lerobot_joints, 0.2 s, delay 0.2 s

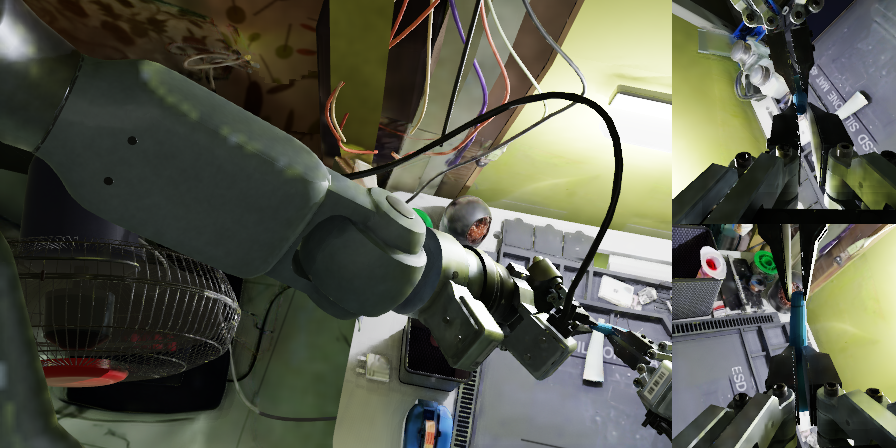R joints -91 -35 2 137 33 16 25, 328 -180 190, 56 58 -60, 82 -26 51, 5. L joints 133 61 -79 -125 -41 10 -3, 321 -148 219, 14 -77 -62, -69 37 -62, 8. Camera 102 56 974, 33 8 -94, 24 -97 0
{"right_j1.pos": -91.3, "right_j2.pos": -35.4, "right_j3.pos": 1.6, "right_j4.pos": 136.5, "right_j5.pos": 33.3, "right_j6.pos": 16.2, "right_j7.pos": 24.7, "right_grip.pos": 5, "left_j1.pos": 133.4, "left_j2.pos": 61.4, "left_j3.pos": -79.5, "left_j4.pos": -124.9, "left_j5.pos": -41.1, "left_j6.pos": 10.4, "left_j7.pos": -3.0, "left_grip.pos": 8}

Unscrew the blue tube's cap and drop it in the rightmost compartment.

{"right_j1.pos": -91.3, "right_j2.pos": -35.4, "right_j3.pos": 1.6, "right_j4.pos": 136.6, "right_j5.pos": 33.2, "right_j6.pos": 16.3, "right_j7.pos": 24.7, "right_grip.pos": 0, "left_j1.pos": 144.8, "left_j2.pos": 54.3, "left_j3.pos": -91.1, "left_j4.pos": -124.9, "left_j5.pos": -84.5, "left_j6.pos": 15.1, "left_j7.pos": -9.1, "left_grip.pos": 0}
